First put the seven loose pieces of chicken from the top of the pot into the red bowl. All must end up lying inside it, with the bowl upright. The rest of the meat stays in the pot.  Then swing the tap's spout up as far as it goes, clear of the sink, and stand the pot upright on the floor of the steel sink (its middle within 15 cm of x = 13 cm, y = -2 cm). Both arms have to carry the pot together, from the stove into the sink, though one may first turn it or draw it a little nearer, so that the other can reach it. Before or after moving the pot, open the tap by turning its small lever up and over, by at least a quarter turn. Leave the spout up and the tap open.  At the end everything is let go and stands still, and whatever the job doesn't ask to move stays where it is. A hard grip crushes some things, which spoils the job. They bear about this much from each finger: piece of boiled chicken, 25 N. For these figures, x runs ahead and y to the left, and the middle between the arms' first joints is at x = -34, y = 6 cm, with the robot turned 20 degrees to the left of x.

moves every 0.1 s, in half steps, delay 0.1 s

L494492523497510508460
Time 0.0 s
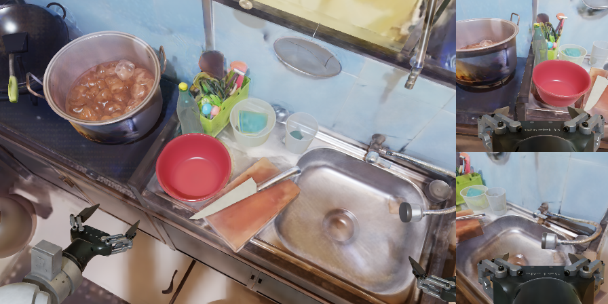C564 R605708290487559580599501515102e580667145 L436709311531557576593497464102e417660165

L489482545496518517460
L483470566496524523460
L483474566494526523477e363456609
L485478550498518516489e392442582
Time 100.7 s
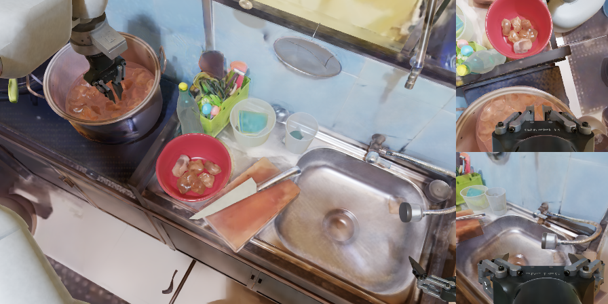C564 R605708290487559580599501515102e580667145 L431691371499600494433495426014e415577296

L546500475502508500500
L553508472502508500505
L568512463500512500500
L548506475500510502505
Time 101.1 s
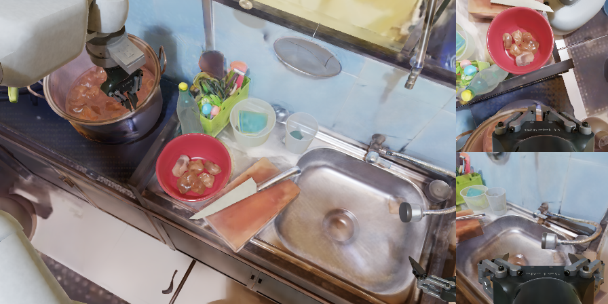C564 R605708290487559580599501515102e580667145 L441692366499600495429496430009e415574293

L544514477502510502500
L550522475504508500505e502502502
L562528463502510500500e505504508
L544520475500508500505
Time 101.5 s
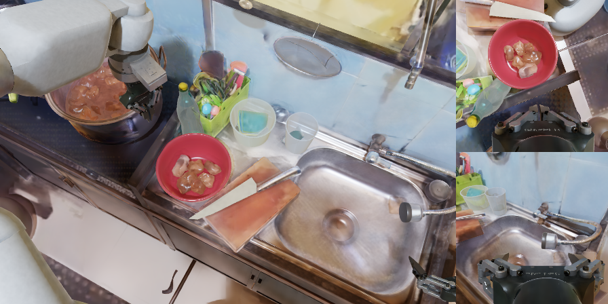C564 R605708290487559580599501515102e580667145 L451696361499600497425497433004e417573294

L538530478500508500500
L542540481502508500505
L551550470500510500500
L534532480500506502505
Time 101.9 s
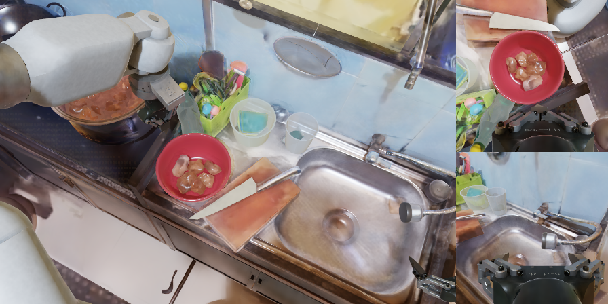C564 R605708290487559580599501515102e580667145 L459703356499600498422498437000e419574296

L527538485500506502500
L529552489502506500500
L534566480
L523542486
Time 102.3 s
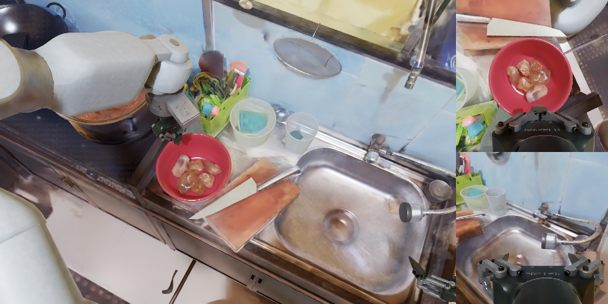C564 R605708290487559580599501515102e580667145 L465713353499600498421498439000e423578300

L519542492502504500500e504528516
L520554498e504536520
L523566488500504498500
L515544492
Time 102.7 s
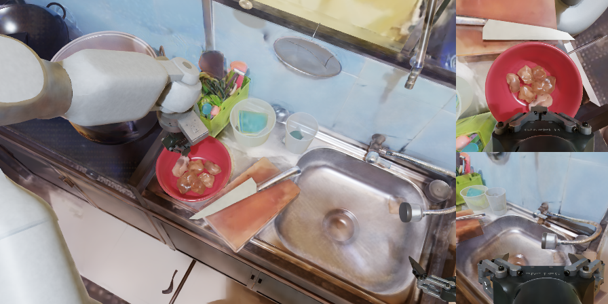C564 R605708290487559580599501515102e580667145 L469724350499600499420499441000e425584304

L514534499
L512532503
L512534499502502500500
L510526501
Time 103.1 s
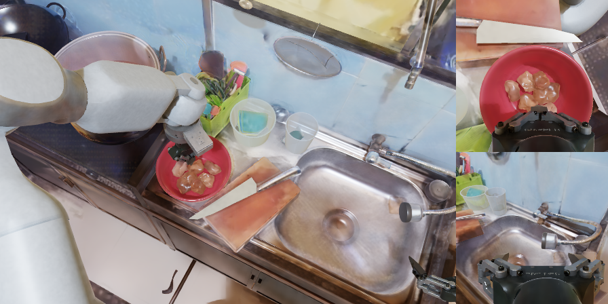C564 R605708290487559580599501515102e580667145 L471732349500600499419499441000e427589307

L510520501
L508514501
L506510503
L506510503502504500500
